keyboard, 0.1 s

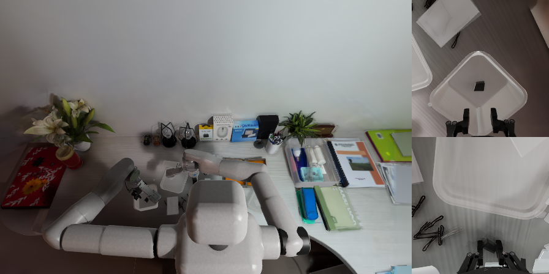R -59 1213 532, 5 100 5, 0 -5 100, 20. L -339 1139 436, 0 100 0, -55 0 -84, 34. Camera 1234, 0 82 57, 100 0 0

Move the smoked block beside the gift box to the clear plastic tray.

R> z13
